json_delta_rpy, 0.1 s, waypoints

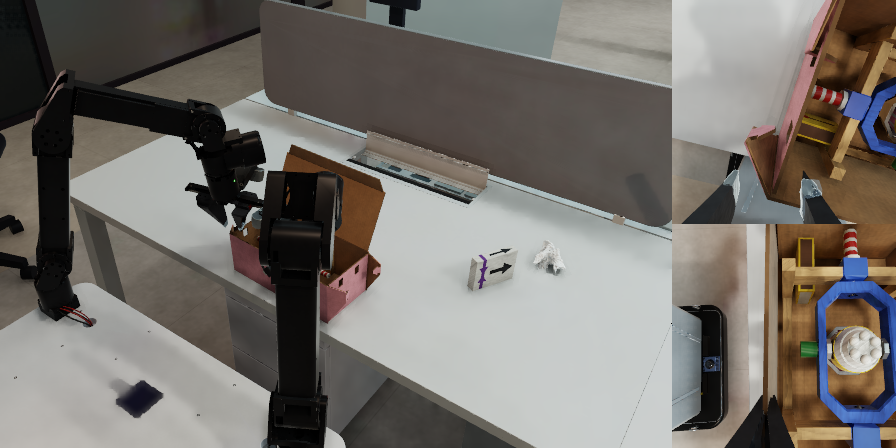R 279 -44 91, 4 58 -81, 100 -5 1, 3. L 300 108 114, 18 5 -98, 23 -97 -1, 36. Camera -411 -663 833, 67 48 -57, 58 -81 0

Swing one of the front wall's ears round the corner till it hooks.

{"right": {"position": {"x": -7.8, "y": 0.7, "z": -5.5}, "rotation": {"roll": -0.8, "pitch": 0.6, "yaw": 1.6}, "grip": 0.00}, "left": {"position": {"x": 1.7, "y": -0.6, "z": -9.1}, "rotation": {"roll": -0.4, "pitch": -0.4, "yaw": 1.2}}}
